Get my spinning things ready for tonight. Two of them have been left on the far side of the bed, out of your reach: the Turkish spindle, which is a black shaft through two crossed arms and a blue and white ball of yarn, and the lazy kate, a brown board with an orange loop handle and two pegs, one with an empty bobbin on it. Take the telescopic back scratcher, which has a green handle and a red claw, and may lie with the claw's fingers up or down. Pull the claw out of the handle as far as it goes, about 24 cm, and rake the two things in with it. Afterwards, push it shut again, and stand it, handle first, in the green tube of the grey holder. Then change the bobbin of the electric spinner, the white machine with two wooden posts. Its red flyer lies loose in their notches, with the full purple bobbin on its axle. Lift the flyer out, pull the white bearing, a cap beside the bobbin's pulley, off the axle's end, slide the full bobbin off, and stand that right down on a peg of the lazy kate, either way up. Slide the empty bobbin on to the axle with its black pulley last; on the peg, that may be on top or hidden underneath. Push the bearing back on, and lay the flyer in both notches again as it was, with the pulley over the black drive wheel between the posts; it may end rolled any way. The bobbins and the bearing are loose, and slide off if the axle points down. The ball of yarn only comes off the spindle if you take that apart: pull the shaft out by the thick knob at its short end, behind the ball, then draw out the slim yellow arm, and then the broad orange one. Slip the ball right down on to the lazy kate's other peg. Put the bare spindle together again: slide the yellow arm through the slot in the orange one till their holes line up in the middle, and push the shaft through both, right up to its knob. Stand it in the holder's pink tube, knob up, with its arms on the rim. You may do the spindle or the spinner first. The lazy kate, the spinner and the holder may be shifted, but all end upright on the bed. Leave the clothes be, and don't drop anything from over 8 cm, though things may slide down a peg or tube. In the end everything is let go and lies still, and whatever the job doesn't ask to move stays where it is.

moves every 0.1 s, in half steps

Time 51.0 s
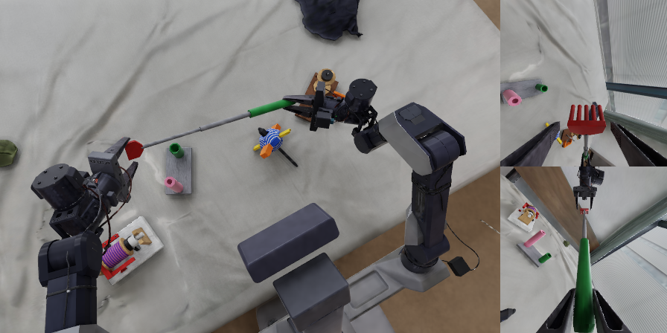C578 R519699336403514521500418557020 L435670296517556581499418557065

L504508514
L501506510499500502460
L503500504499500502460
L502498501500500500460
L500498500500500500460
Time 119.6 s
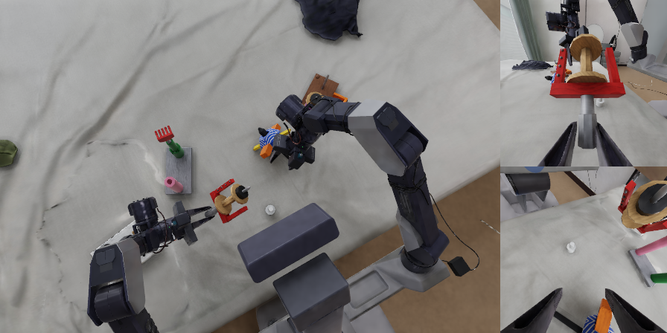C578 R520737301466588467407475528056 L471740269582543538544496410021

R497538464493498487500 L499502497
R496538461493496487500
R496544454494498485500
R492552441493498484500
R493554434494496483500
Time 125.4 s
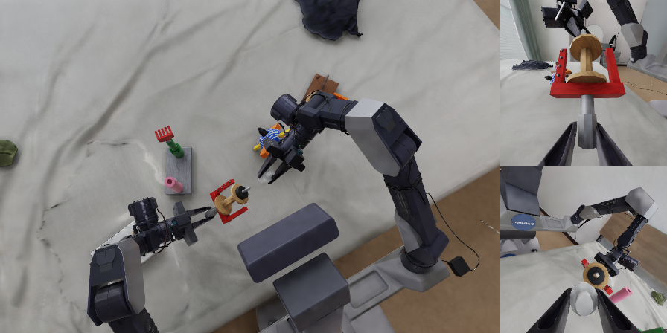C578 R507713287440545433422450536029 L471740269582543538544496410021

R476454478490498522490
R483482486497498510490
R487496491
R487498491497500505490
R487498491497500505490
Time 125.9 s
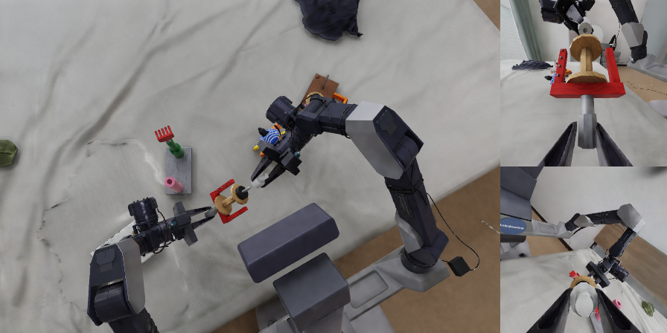C578 R502709284437538432426444537029 L471740269582543538544496410021

R490498490
R493498492
R497500496
R498498499
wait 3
R500506500501502503490
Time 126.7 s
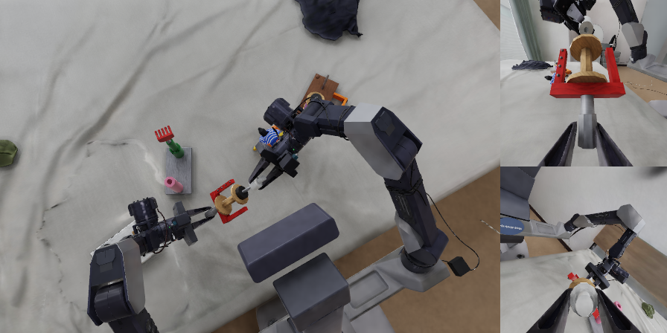C578 R501709283437537432427443538029 L471740269582543538544496410021

R498512499
R501512498502504501490
R500506500
hold
R501494503
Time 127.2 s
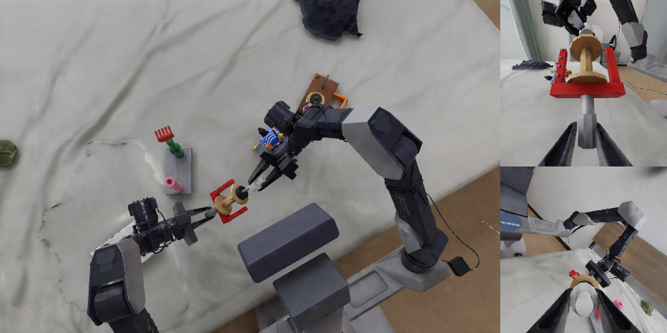C578 R501712283435537433427443539029 L471740269582543538544496410021

R501494503
R499496502
hold
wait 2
R495504497
R490508494
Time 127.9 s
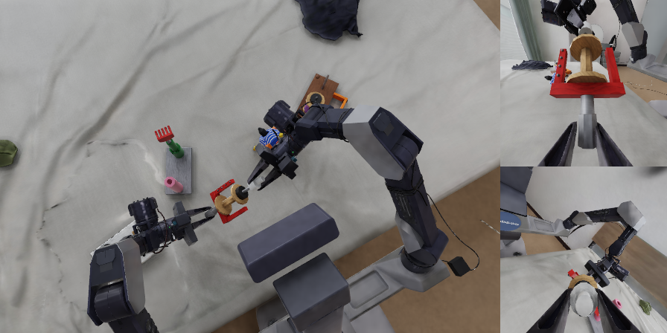C578 R500711283435537434428442539029 L471740269582543538544496410021

R487514491
R485518490
R483520489
R485522485
R486520483 L506498501
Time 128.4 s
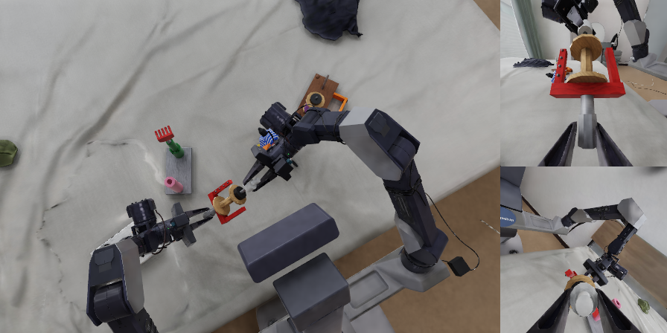C578 R497713283434537435429442539029 L470741268581545538545495411021

R485520482 L508494502
R483520481 L510492503
R482522479 L511490504
R485522478 L513488505504504497490
R488520477 L516484504506504497490
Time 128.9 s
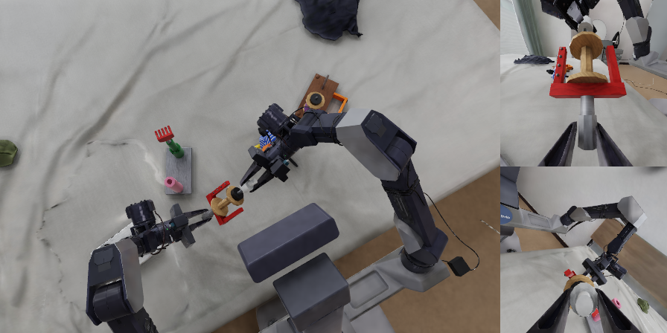C578 R495714282433537435429441540029 L469743267580547538546493411021

R490518481 L517482507506504497490
R492518482 L518482508507504495490
R494518483 L517480510507504495490
R494518483 L518480508507504495490
R494518483 L518480508507504495490
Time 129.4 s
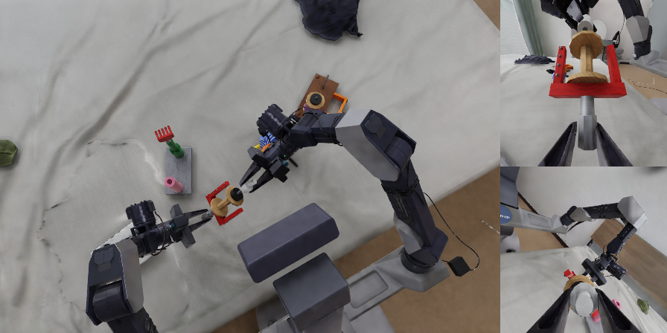C578 R495714282433537435429441540029 L469743267580547538546494412021

R494518483 L518480508507504495490
R494518483 L517480510507506495490
R494518483 L517480510507506495490
R494518483 L517480510507504495490
R494518483 L517478510507504495490
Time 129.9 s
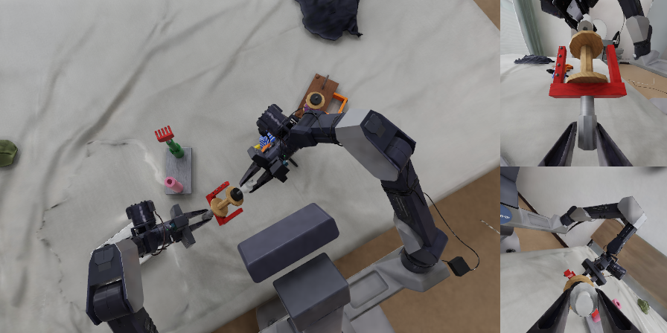C578 R495714282433537435429441539029 L469743267580547538546494412021

R494518483 L517478510507504495490
R494518483 L518478508507504495490
R502506492 L518478508507506495490
R512494500498498499490 L517478510507506495490
R518484508 L515480510506504497490
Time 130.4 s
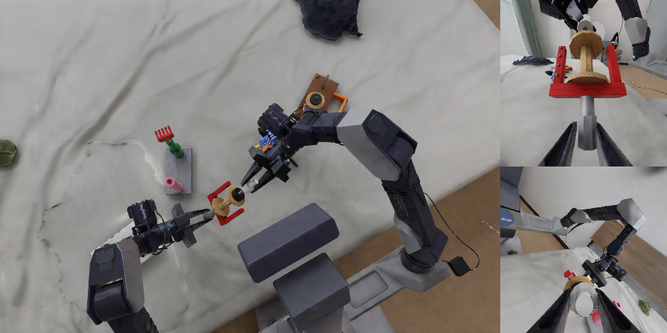C578 R497712282434536434429442539029 L470742268581545538545494411021

R521480516502502501490 L508484507
R509496512 L501492503
R497510505 L494502499
R491518495 L492510498
R493520496 L495510497
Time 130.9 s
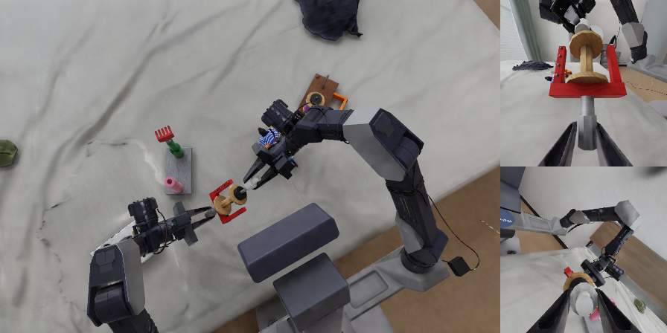C578 R497710283433536435430440540029 L471740269582543538544496410021

R496516495 L497508496
R498514495 L499504497
R498512495
R498512495
R497510496
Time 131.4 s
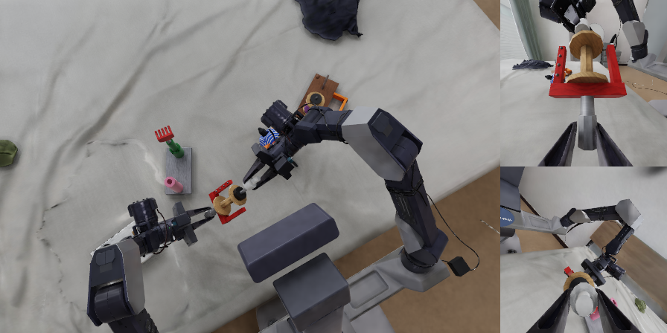C578 R497711283433536435430441540029 L471740268581544538544496410021

R497508496
R498506495
R500504496
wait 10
R507496495501496494490
R516488491501494487490
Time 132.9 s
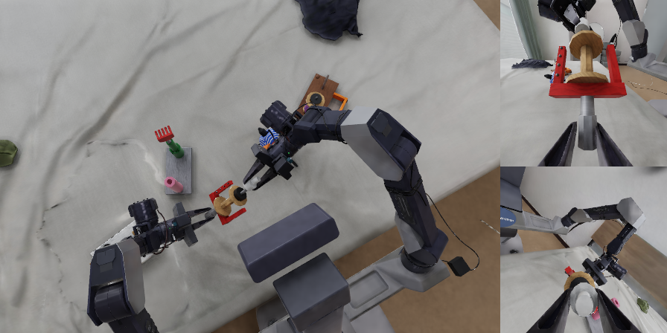C578 R498711283435539435427443538029 L471741268582544538544495410021

R513490493500496491490
R505492498 L495502502
R504494505 L493504501
R505496507 L492508498
R505496507 L492508498
R507496508 L495508497
R505496507 L495506497
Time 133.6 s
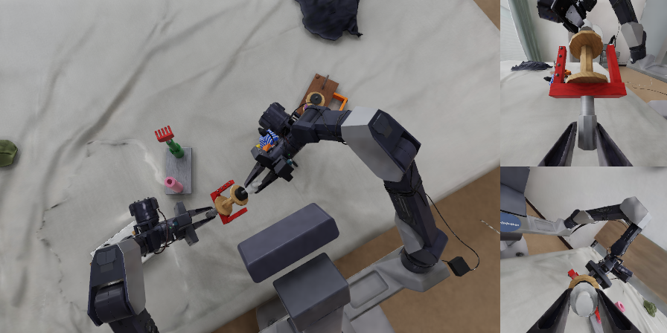C578 R499711281437540433425445537029 L472740269582543538543496410021

R504496505 L495506497
R503498504 L497504498
L498504499
hold
hold
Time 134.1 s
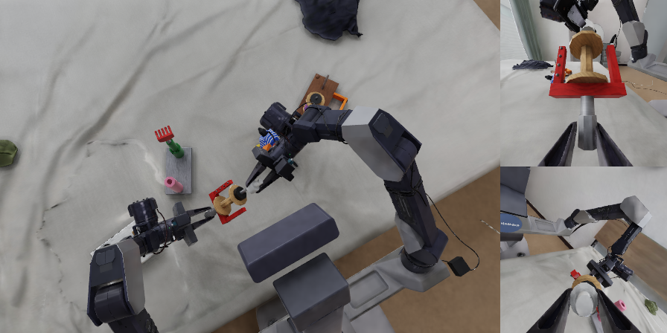C578 R499711281438541433425446537029 L471740269582544538544496410021

hold
hold
R494500499
R491504495502502501490
R486510492
R484512487
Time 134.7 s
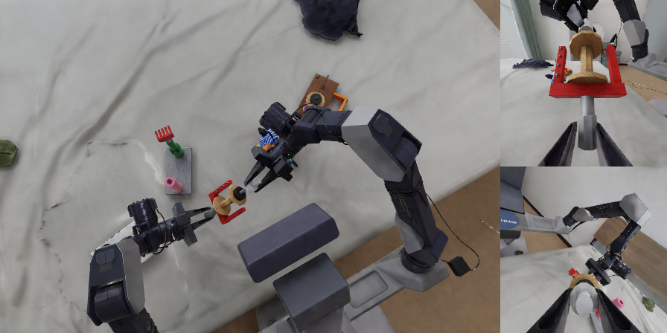C578 R498712282436541435426445538029 L471741268581544538544496411021

R487508486 L503496499
R491510488
R490514490
R488516489
R488516489
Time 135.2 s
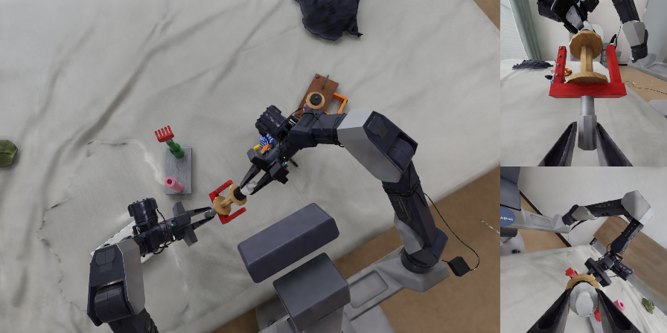C578 R495714280436541435426444538029 L471740268581544538544496410021

R488514489
R488514489
R491510491
R497506494
R498504495
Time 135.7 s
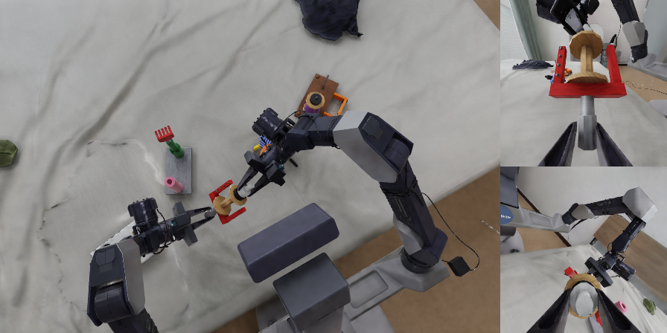C578 R494715279436541435426444538029 L471740268581544538544496410021

R498504495
R498504495
R498504495
R498504495
R498504495
R499502497
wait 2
R499502497500500500521
R499502497500500500521
R501500498500500500517
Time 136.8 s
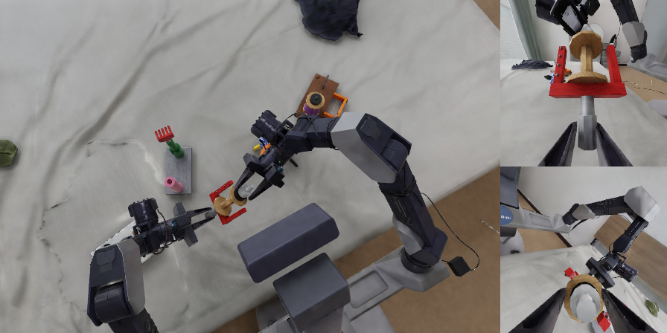C578 R493716278437541434426445537048 L471740268582544538544496410021

R502498505
R501496507
R500496504
R501498503
R521484521497504496500
R542470535495510493500
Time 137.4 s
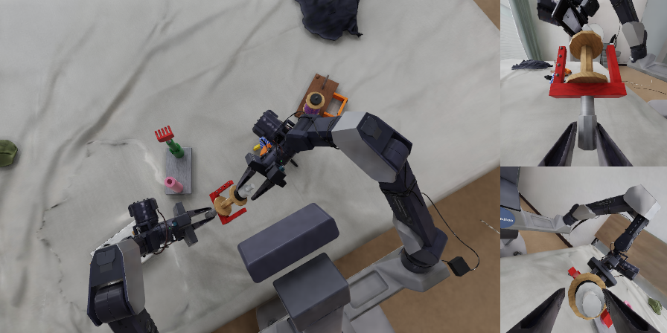C578 R496716279437542434424448540049 L471740268582544538544496410021

R537466536496510495500
R528478541493516492495
R523498545485524485495
R520512546485528482500 L476492486495498509490
R515518538485524485500 L449484472491494516490
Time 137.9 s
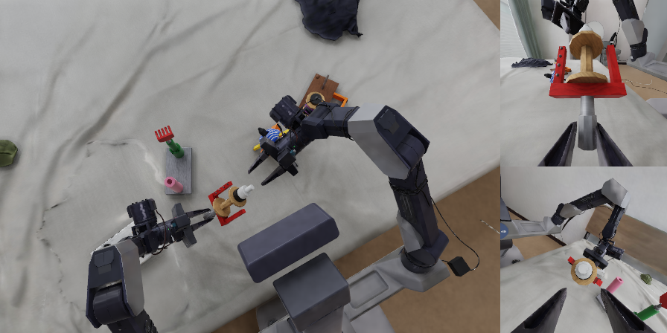C578 R502715289431543442427462558045 L469740267580547537545495411021

R510512528490518490500 L444478473493492517490
R507512524490518490500 L443476471494494519490
R505512523489518487500 L442478464491496520490
R506514526491518488500 L434478461489492519490
R504510521495512493500 L453482474492494514490
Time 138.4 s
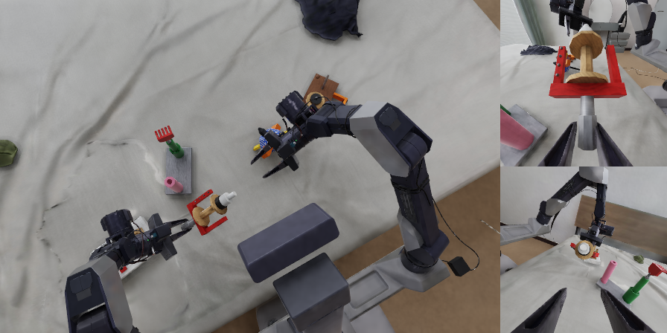C578 R504718295427545448434476571045 L454735259569562537550497413021

R508512518493512492500 L452484476494496515490
R506514522490516490500 L443486471493496517490
R508518527489518487500 L430484466490492517490
R505514519493512492500 L449488476493494512490
R505514519493512492500 L450490475496496511490
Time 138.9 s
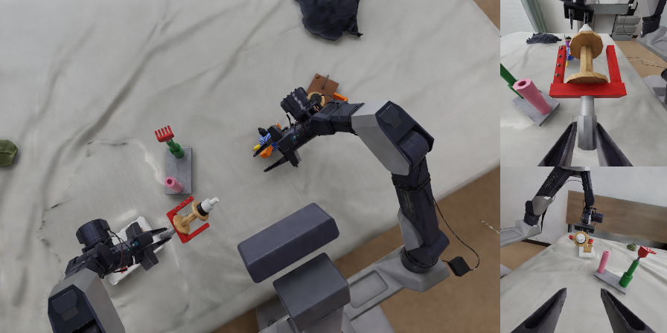C578 R505720300425547454442487580045 L442732253560571536553498415021

R506518522491516488500 L442492468495496513490
R507520524489518487500 L429492463491494516490
R505516516491512491500 L450494475494496510490
R506516517493512492500 L450498475495496509490
R506518522491514488500 L442500468492496510490
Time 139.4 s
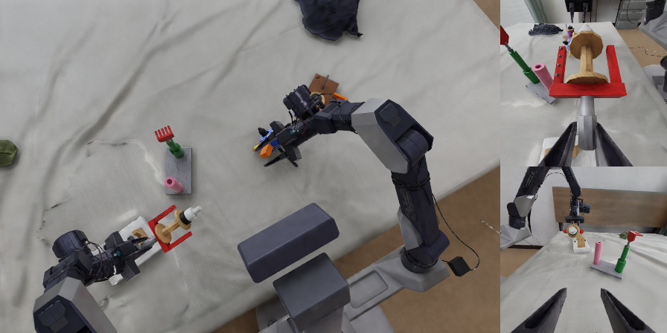C578 R506724305424551459452499588045 L428731246552578535555501416021

R509520525489516487500 L427502462491494511490
R505516519491512491500 L449502472493496508490
R505516519491514491500 L449504472493494508490
R504518523490516490500 L442502468493496508490
R506520526491516488500 L430504461492496510490
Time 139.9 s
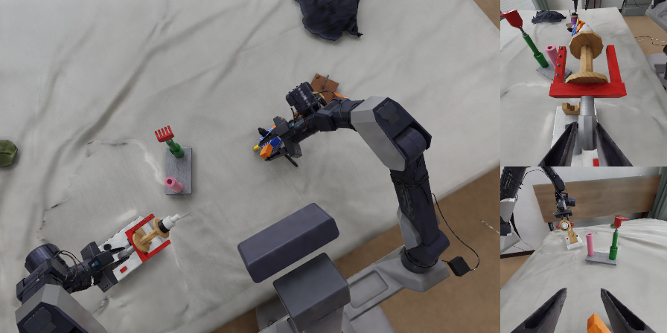C578 R507728310425555464465512593045 L413730239543584533557503418021

R505516519493512492500 L450506470492496507490
R505514519493512492500 L452506471492494507490
R505518523491516488500 L444502469493496508490
R506520526489518487500 L430502461492496510490
R505516519491512491500 L448504469494496506490
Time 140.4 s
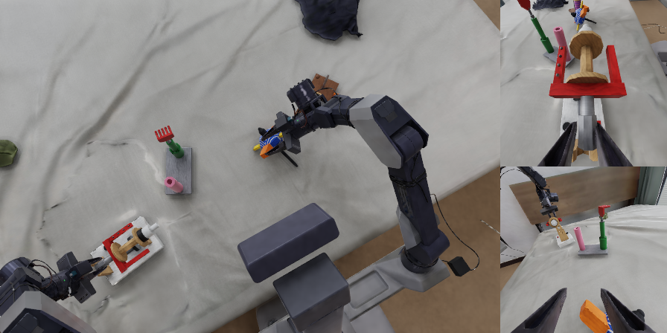C578 R509731315426559470479522595045 L399730233536588531559505419021

R505516519491512491500 L451508468493496505490
R507518524489518487500 L443508466492496507490
R508522527490520485500 L432508462492494510490
R509526533486522483500 L448528469494496506490
R509530537481526480500 L467548477495496504490
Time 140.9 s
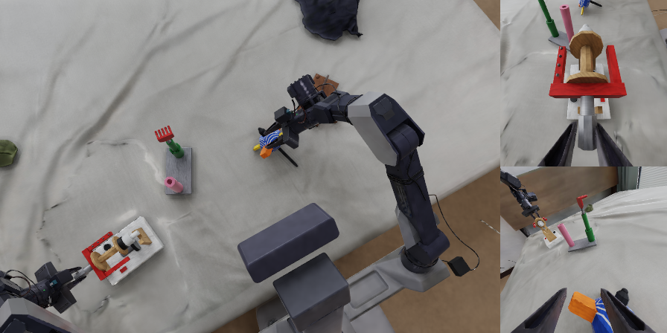C578 R510735322429566475499534594045 L386733227528592529561507421021

R511534543482528479500 L486538488
R511534538483526481500 L499518490
R507524524488516489500 L503502495
R507520520490512490500 L506502494
R507518520491514488500 L506502494
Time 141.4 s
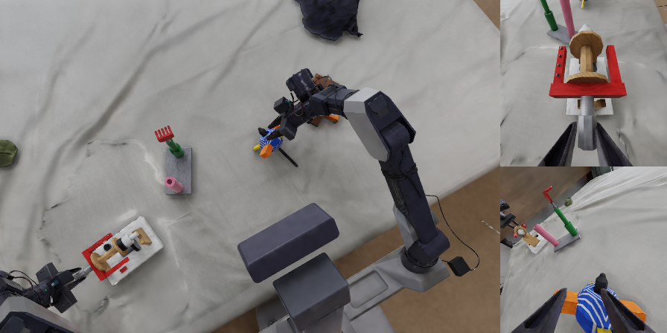C578 R512741329434572479521544587045 L384737226527592529561507421021

R507516520492514489500 L503502495
R506514515493510492500 L502500497
R503512511496506495500
R503512511496508495500
R505512512492510493500
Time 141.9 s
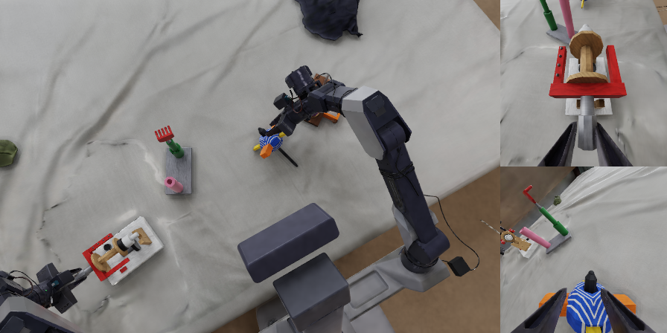C578 R513743332437575481531547582045 L384737226528592528561506421021

R504512514493508492500
R504512514497508494500
R502508505
R502504501
hold
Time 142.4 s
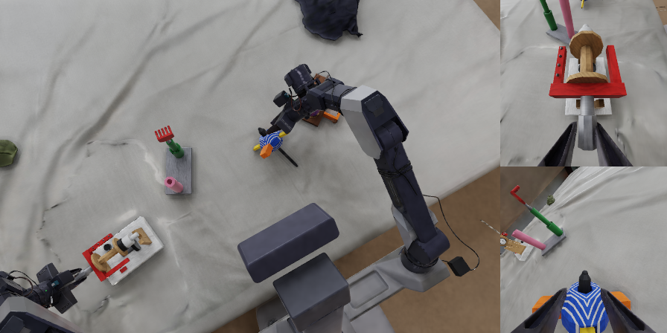C578 R513745334438577482536548580045 L384737226528592528561506421021

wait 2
L506496497
L510492494497498501490
L506492497
L502494501
hold
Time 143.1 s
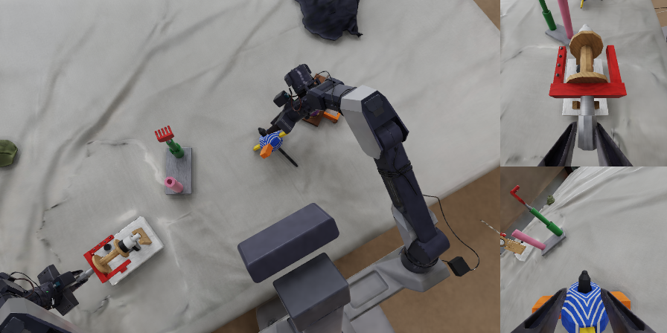C578 R513745334438577482536548580045 L386736225528592527562504422021

hold
hold
hold
L498508503
L498516503
L501524503
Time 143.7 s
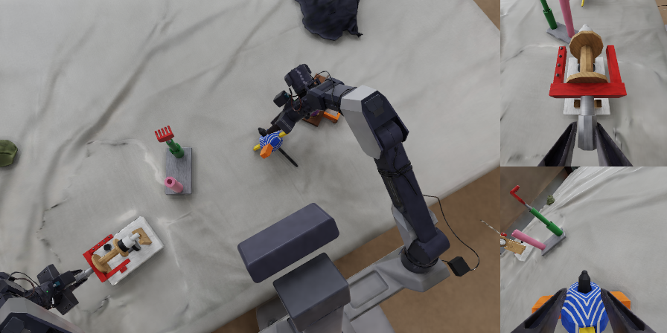C578 R513745334438577482536548580045 L385737225526592527562505422021

L503528502
L503522502
L502518501
L502516501
L503518502
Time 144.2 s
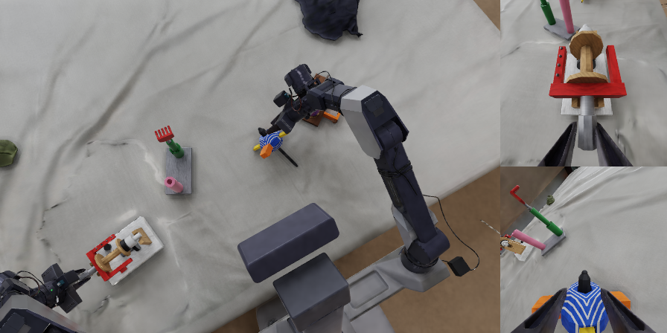C578 R513745334438577482536548580045 L385741225527592527562505422021

L503520502
L503520502
L502512501
L502506501
hold
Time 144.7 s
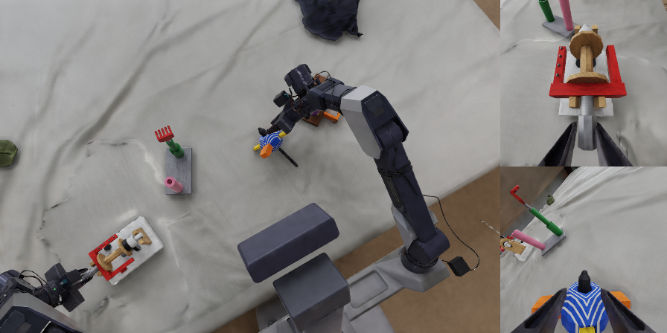C578 R513745334438577482536548580045 L385744225527592527562504422021

hold
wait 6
L500500500500500500524
L500500500500500500523
L500500500500500500518
hold
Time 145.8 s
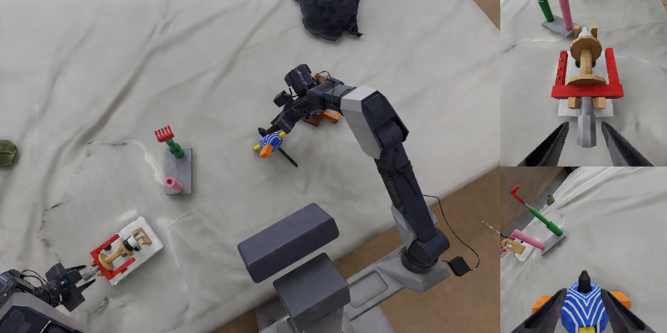C578 R513745334438577482536548580045 L386744225527592527562504422042

hold
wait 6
R491512500 L499478497
R484520496 L497462496
R482526492 L492456498
R480520491498498499500 L490464497
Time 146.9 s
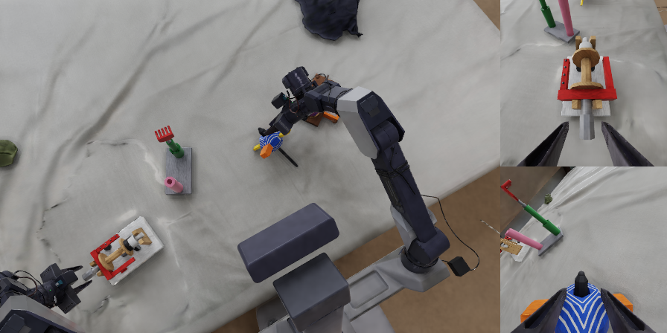C578 R512748334439577482537548580045 L386738225528592527562504422042

R481514494 L494472494
R483512493 L496478495
R486512492 L495480497
R487510495 L495482497
R487508495500500500500 L496484495
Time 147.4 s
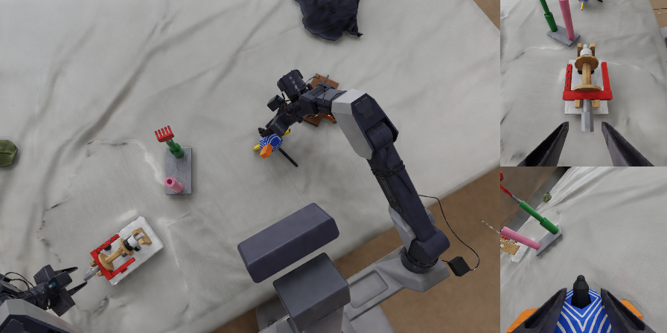C578 R509751334439577482538548579045 L385733225528592527562504422042

R487508495 L496484495
R485508494 L495484497
R490506494498500499460 L495490497
R493502496500500500460 L497496496
R495498497500498500470
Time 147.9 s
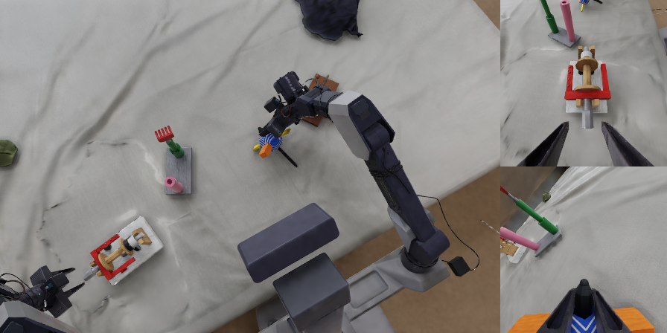C578 R507753333439577482538548579020 L384731224527592527562505422042

R498498499500498500481
R498500499500498500481
R497500498500500500481
hold
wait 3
R509488487493500492490 L526494515497490494507
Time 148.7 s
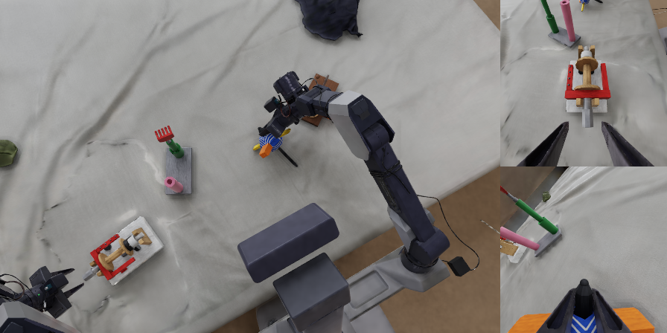C578 R508753333440578481539548579020 L385731224528592527564503423043

R521476475485498482490 L553490527493480487507
R515478481486498488490 L545492525496490491500
R499472477490498494490 L545490525495490493500
R495466463488498493490 L555490528490480490500
R495462459485496494490 L561490529491484488500
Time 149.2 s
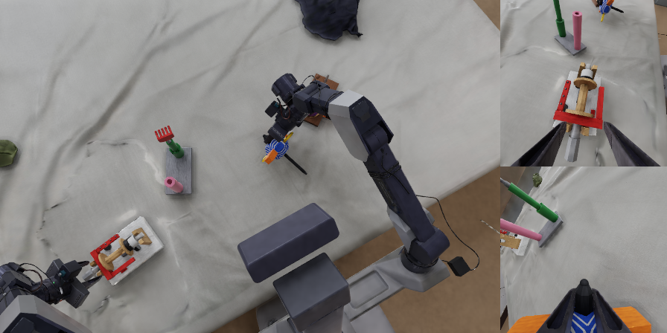C578 R511750325451582470544553572020 L397728230533591526576491435048

R479454456489494503490 L554488530494488490500
R466454449491492509490 L553490527491486491500
R458454436490490510490 L558492527490484490500
R470466456492494510490 L541494521495492493500
R470466456492494510490 L539492520495492493500
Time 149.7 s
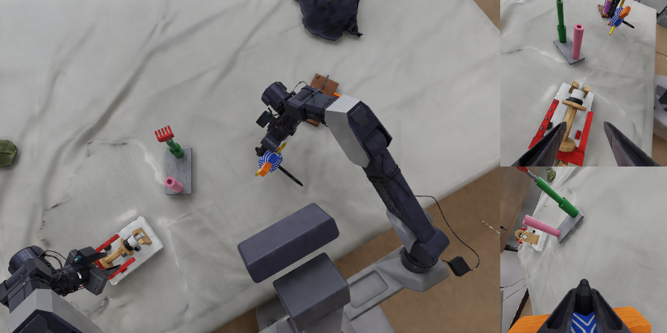C578 R505744313450577461538560570020 L409726236538589524582480447048

R466464449491494511490 L546492523490484490500
R457458437491490513490 L557492529490484490500
R467464452494492510490 L541494521494492494500
R468466455494494510490 L542494519494492494500
R466464447491494511490 L548492524489484491500
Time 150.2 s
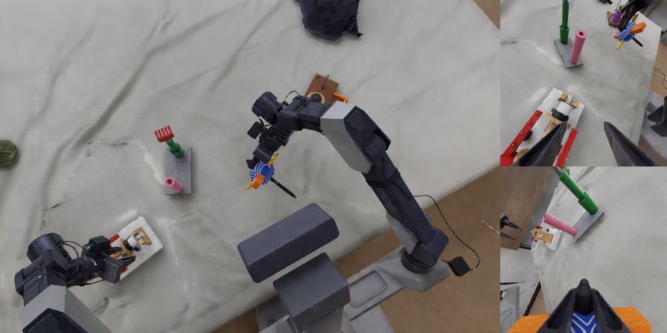C578 R498739302448571453531567568020 L420724241542588522587469462048

R458458436488490514490 L560490528490486490500
R470466456491492511490 L539494520494492494500
R475472466495494509490 L546494521492490493500
R476472464495496509490 L556492527487482491500
R476470461492496510490 L561490529490486490500
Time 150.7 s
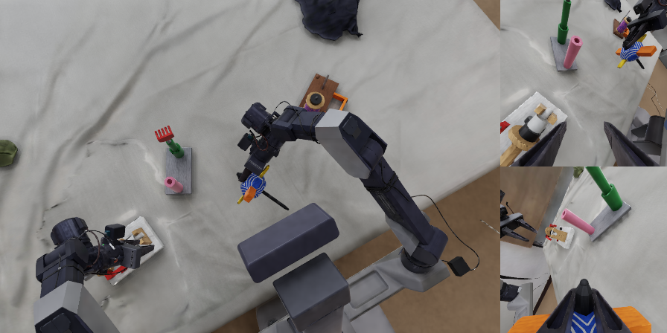C578 R492734291447565446523572565020 L432722247546586520588458479048

R484474475496496507490 L561490529490486490500
R492482493 L565490531485482490500
R496486500 L560490528487486491500
R496486500 L561490529490486490500
R497486501 L564490533487482491500
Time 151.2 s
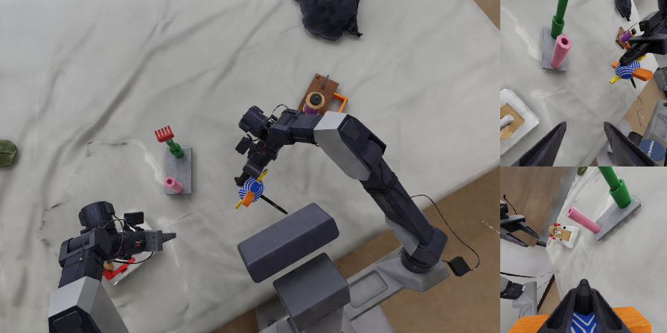C578 R491733289447564445522573564020 L447720254551584517585448501048

R497486501 L559490530489486491500
R497488501 L559490533489488491500
R497492498 L563490535485484490500
R498496499 L561492529487486491500
L561494529486486492500
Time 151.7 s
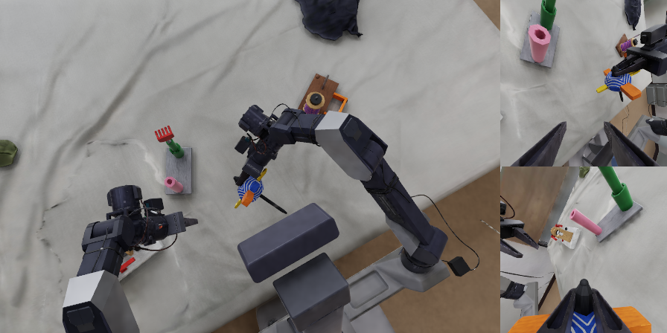C578 R490732289446563445521574565020 L461717261556582515579442521048

L565492531484484491500
L560492531487488491500
L561494529485486490500
L565494531483482490500
L561496527486488492500
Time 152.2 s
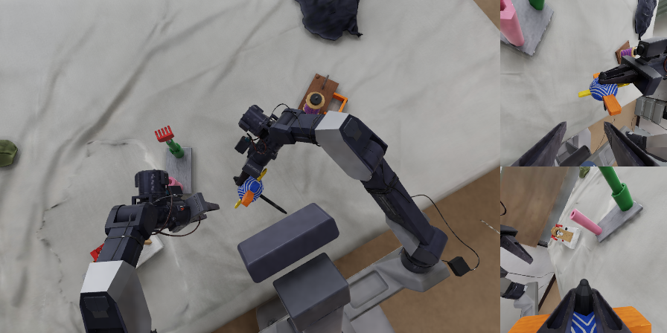C578 R490732289446563445521574564020 L476714269560579513569440542048

L555496524486490492500
L549496523485488494500
L546498521487490495500
L539498517491494495500
L526500510495496497500
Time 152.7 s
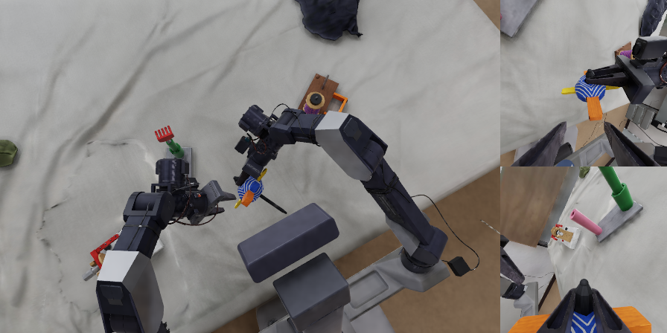C578 R490732289446563445521574564020 L486712273563576511561442554048

L521502507494496499500
L520500509494496499500
L519500511495496497500
L517502507495496497500
L517500507
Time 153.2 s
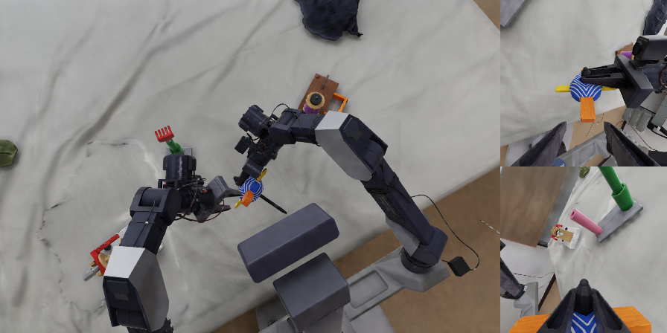C578 R490732289446563445521574564020 L489712275564576510558443559048

L519500506496498500500
L515500506497496498500
L510502503
L504502500
hold
